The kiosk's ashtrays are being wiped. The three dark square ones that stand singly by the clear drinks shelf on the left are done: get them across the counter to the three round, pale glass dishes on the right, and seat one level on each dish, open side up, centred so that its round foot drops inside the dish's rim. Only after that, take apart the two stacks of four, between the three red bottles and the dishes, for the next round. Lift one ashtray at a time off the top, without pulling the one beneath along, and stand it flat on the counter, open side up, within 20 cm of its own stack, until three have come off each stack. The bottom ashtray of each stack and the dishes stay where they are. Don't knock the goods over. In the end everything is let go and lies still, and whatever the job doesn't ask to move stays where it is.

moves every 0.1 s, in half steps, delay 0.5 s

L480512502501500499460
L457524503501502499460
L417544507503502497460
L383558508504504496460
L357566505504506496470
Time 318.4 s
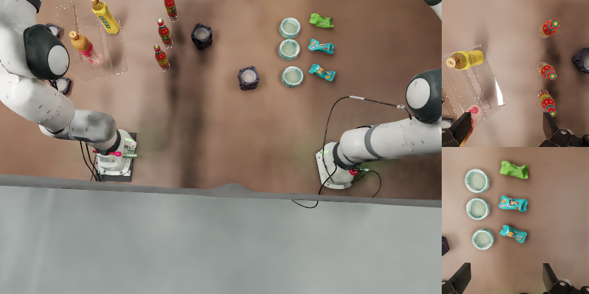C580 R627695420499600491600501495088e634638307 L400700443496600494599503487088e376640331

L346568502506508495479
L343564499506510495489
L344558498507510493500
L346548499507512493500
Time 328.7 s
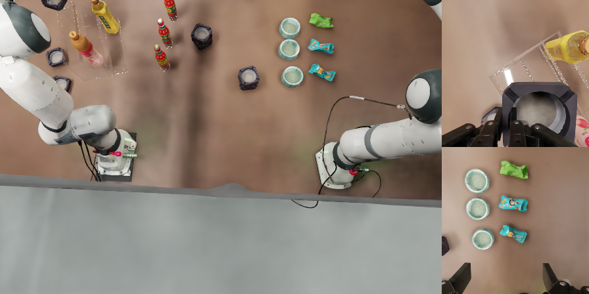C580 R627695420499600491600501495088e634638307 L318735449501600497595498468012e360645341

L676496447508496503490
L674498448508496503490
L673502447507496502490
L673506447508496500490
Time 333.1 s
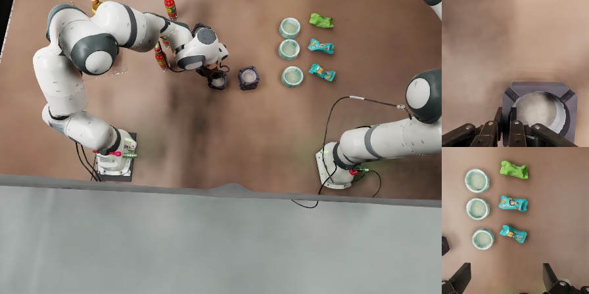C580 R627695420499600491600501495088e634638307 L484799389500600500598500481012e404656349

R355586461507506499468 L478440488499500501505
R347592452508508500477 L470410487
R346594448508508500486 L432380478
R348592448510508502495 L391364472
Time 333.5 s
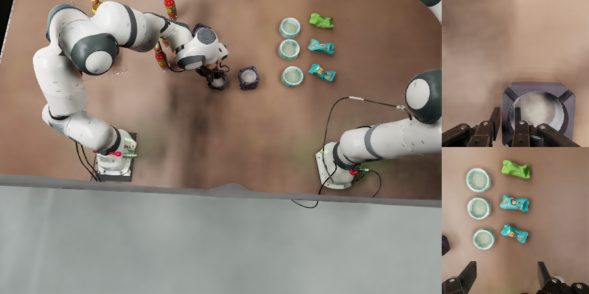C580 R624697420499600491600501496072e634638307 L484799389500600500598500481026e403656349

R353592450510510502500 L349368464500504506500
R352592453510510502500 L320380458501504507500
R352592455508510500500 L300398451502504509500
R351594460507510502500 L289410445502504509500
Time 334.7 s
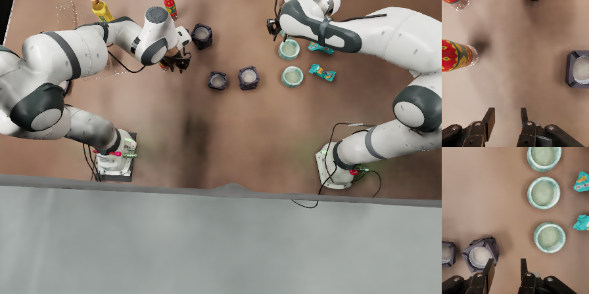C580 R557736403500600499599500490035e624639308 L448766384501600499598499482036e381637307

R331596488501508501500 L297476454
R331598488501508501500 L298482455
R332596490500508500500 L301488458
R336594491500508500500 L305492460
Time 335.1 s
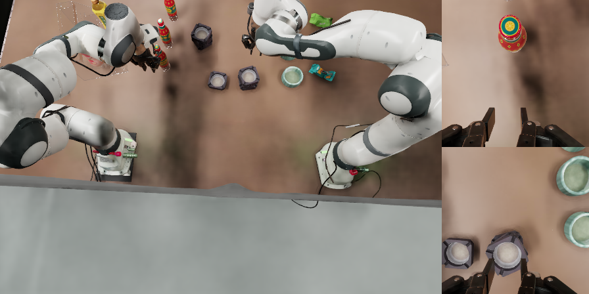C580 R532752396500600499599499486035e615644320 L417756380501600499599499483036e370641281

R356582498503508500500 L309498465
R378572502501506499500 L312502468
R422544511503506497500 L313510472
R458522516503504497500 L314514476496504501500
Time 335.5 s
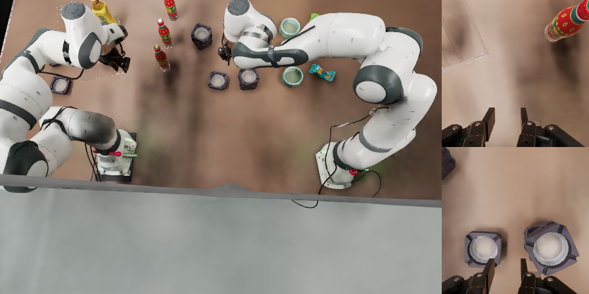C580 R508766391500600499599500483035e603654331 L388752377501600500599499483036e366649264

R486502521502504496500 L315524489496504501500
R502492520503504494500 L314532500494504500500
R506490516503504494500 L316548507493504501500
R507494510503502494500 L317562512490504501500
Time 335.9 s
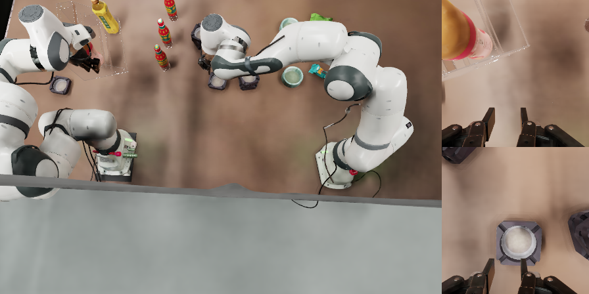C580 R488779386499600499598501482035e590667337 L359751375500600502599500483036e371653258

R505498506 L321580516489506502500
L323594519486506502500
L333608521487506504500
L347618525487506501500
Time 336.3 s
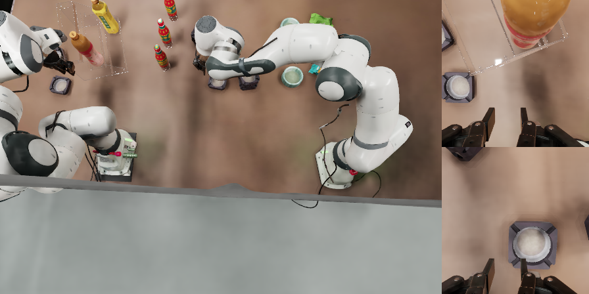C580 R484781388498600499598502481035e586672338 L333752374501600505599500484036e373650264

L378612526489506499500
L398604524489506502500
L431572516489506502500
L461546508491506502500
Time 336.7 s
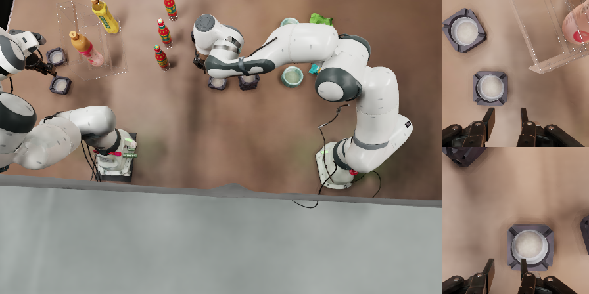C580 R484780389500600500598500480035e586672338 L308762376500600505599500484036e366641284

L481522503494504500500
L494508500
hold
L506500495
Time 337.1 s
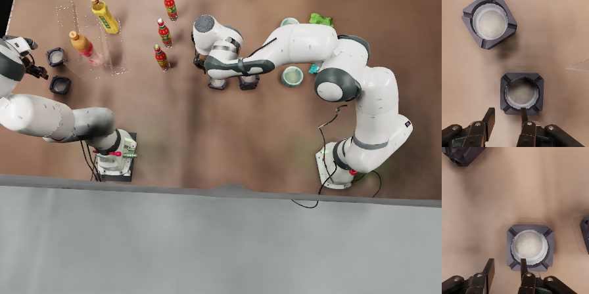C580 R484780389500600500598500480035e585672338 L291776380500600503599500484036e357638310

L506502495
L509502495
L509502495
L509502495
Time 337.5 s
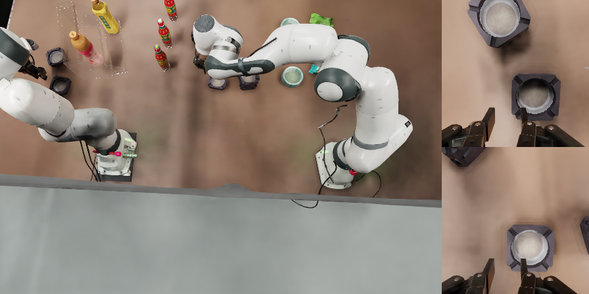C580 R484780389500600500598500480035e585672338 L287780381498600500599502483036e356639321

L507502496
L506502497
L504500499
hold
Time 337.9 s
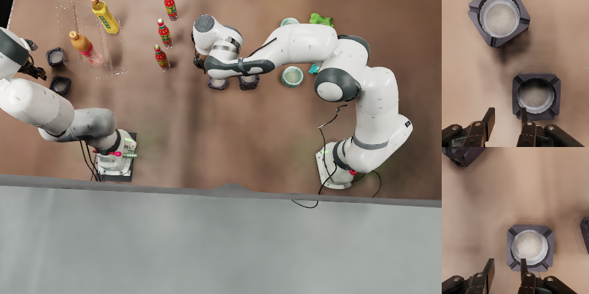C580 R484780389500600500598500480035e585672338 L286780381499600501598501482036e356639320

hold
hold
R500526500 L503524503
R500550500 L505550506
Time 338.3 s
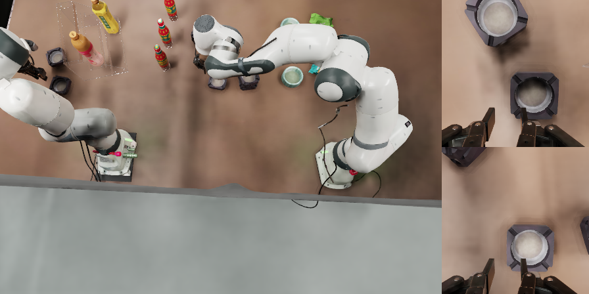C580 R484780389500600500598500480035e585672338 L287780381500600500598500482036e356639321

R499576501 L505576506500502500500
R496594504500502503500 L498594507
R494590505 L491592505495504507500
R494576505 L484582501495502510500
R493556504 L479564497497502508500
R491538505 L476548500498500507500
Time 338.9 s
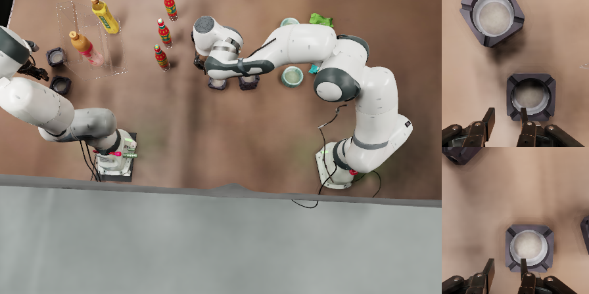C580 R485783389501600499598499480035e585673339 L289783381502600501598498482036e356640323

R490522504 L474528501500500506500
R490512507 L474516501500500506500
R490506507 L477508504501500507500
R490504507 L477504504503500506500
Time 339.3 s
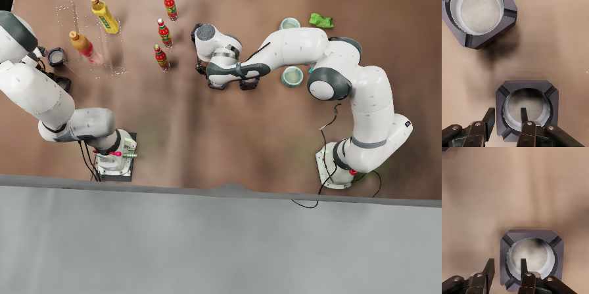C580 R486795389501600498598498480035e583678341 L291794381503600500598497481036e355643335

R490504507 L480504505
R490504507 L481504503
R493504504504502502465 L484504503500500506465
R494504503503502500465 L490504501500500503465
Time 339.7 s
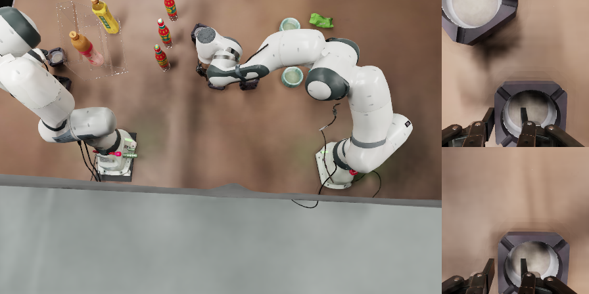C580 R486799388501600498598498480035e582680342 L291799381503600499598497481036e354645340

R499504501500500500467 L496504501499500501468
R499502501500500500477 L497502500499500501478
R503502500500500500486 L501502499500500500487
R506502497500500500489 L503502494500500500489
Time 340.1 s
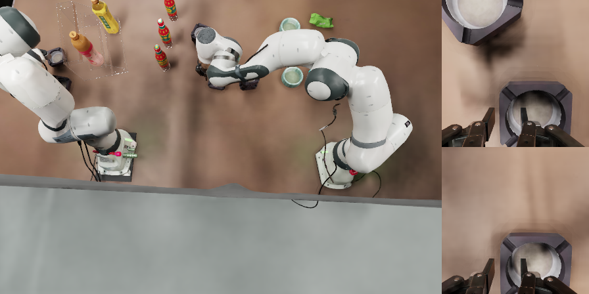C580 R485799389500600499598500479034e582680342 L289799381501600500598499481034e354646340

R510492493500500500489 L510490491500500500489
R518482490500500500489 L515480487500500500489
R519462488 L516460485
R519442488 L516440485
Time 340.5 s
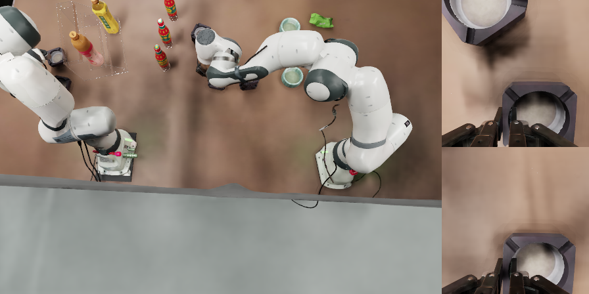C580 R484799389500600500598500479012e581680341 L288799382500600500598500481012e353646341

R519418488 L519418491
R519404488 L526406496503496494490
R522422483 L531424496503496492490
R527446479493500495490 L534448493503496492490
R528470475490500495490 L534472490502498493490
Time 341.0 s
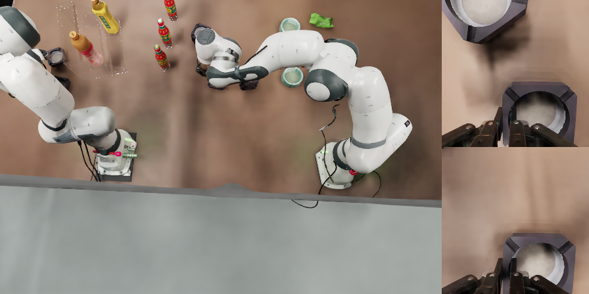C580 R484798390500600500598500479012e582680341 L287798381499600499598501480012e354645339

R527484473490500495490 L533486486499498493490
R527488473490500495490 L532492488497498494490
R525488474492500497490 L529492490497498494490
R522486480493500498490 L523490493
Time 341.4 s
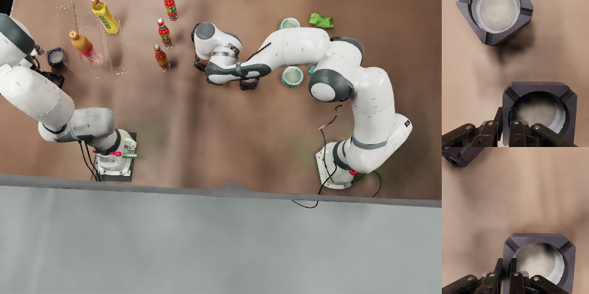C580 R483788391498600504598503479012e583676339 L286788382497600500598503480012e355642331

R518486487 L516490497
R512488492 L507492496
R504494496 L501496499
hold
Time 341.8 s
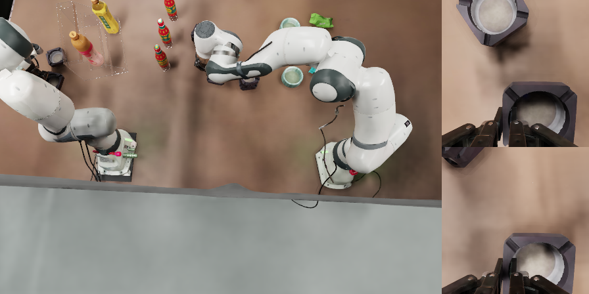C580 R484787390499600502598501479012e584675339 L287787381498600499598502480012e356641327

R496504501
R494506503 L497504500
R496504504 L496504501
R494504505 L496504501
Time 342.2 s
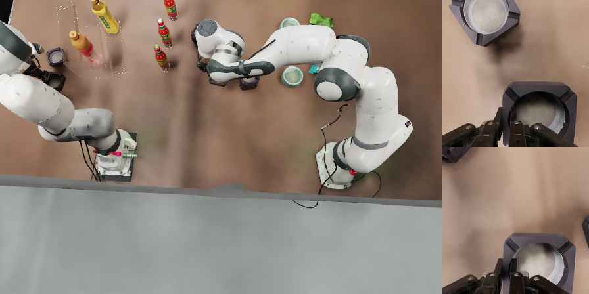C580 R486785388500600500598500478012e586672339 L290785380500600500598500481012e356640324

R494504505 L496504501
R494504505 L496504501
R494504505 L496504501
R494504505 L496504501
R508486515 L499478501
R521468527 L499450501
R554444551 L504398502
R587424570 L511354501
R620420586 L529318496507498499490
R644428591 L546300488509496498490
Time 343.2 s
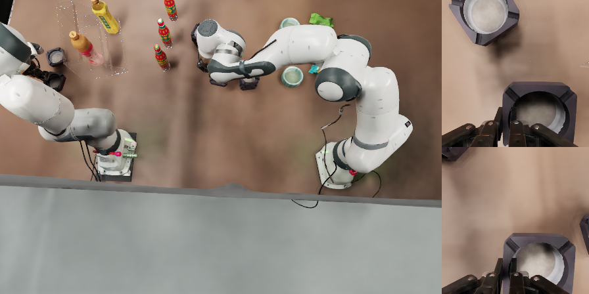C580 R487785388500600500598500479012e586671338 L290785380500600500598500481012e356640323

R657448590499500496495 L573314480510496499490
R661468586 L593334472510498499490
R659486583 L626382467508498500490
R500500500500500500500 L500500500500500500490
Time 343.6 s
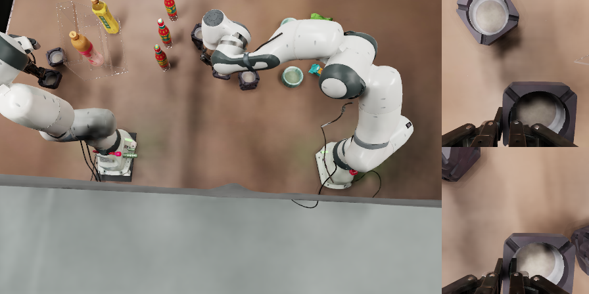C580 R492779397499600500598501479009e590669340 L290775380499600495598500479012e357639314

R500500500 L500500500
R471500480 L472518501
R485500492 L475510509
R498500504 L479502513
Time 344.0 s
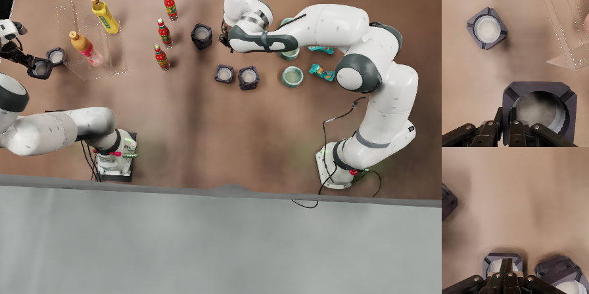C580 R513772414499600500598501478000e600663342 L299749379501600498598499481012e362639290

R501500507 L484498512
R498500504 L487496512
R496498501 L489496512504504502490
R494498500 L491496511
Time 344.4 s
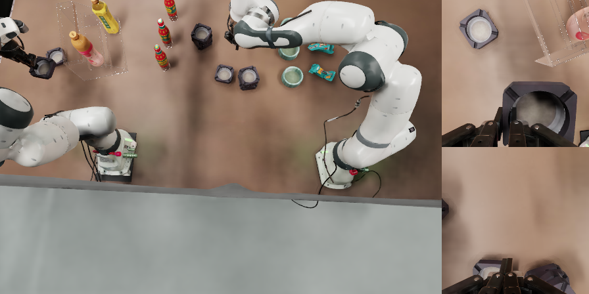C580 R516772416499600499598501480000e602662342 L303747377502600497598498482012e365640283

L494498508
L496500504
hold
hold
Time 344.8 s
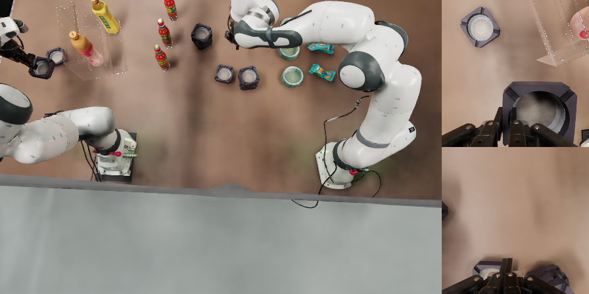C580 R517772416499600499598501479000e602662342 L302747378501600496598498482012e364640285

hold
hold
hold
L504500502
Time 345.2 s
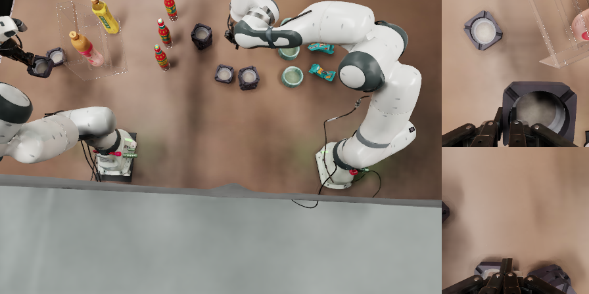C580 R516772417498600500598501478000e602662342 L301747379500600497598499480012e364640286

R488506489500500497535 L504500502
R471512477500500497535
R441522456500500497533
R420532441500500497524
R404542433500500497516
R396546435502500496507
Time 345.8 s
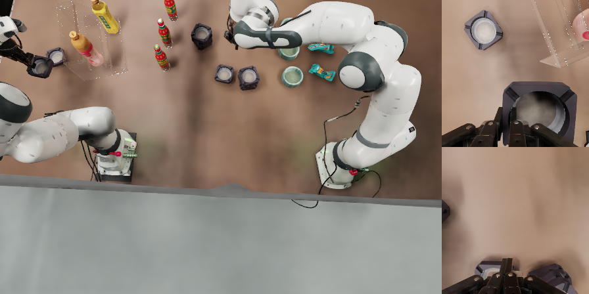C580 R516772416498600500598501478001e601662342 L301747378500600497598499480012e364640286

R408544451
R420540465
R452528489
R477518507
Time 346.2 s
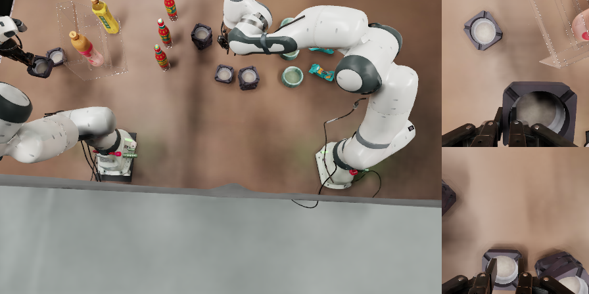C580 R508773408499600499597501478032e598663340 L301747379501600497598499480012e364640286

R495510518
R503506521
R505506517
R504506513
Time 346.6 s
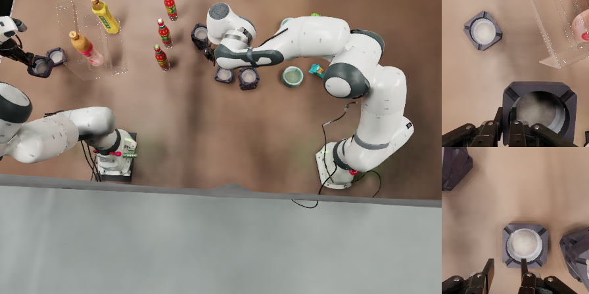C580 R494778397499600498598501478036e591667339 L301747379501600498598499480012e364640286

R502508509
R504506504
hold
hold
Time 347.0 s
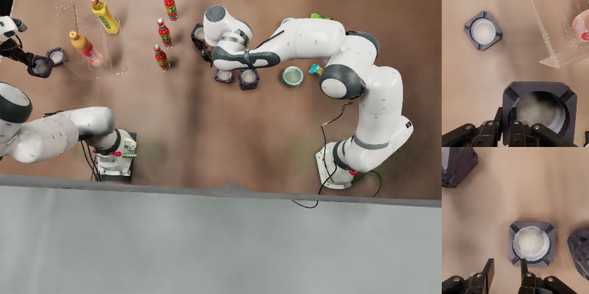C580 R492779397499600499597501477036e589669339 L301747379501600498598499480012e364640286

hold
R499496496
R499498496
hold
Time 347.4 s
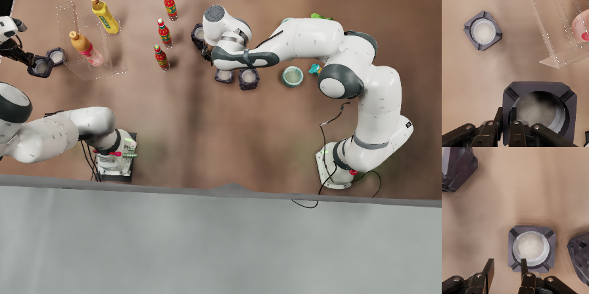C580 R492781399500600500597500478036e588671340 L301747379501600498598499480012e364640286

hold
hold
hold
R501526499
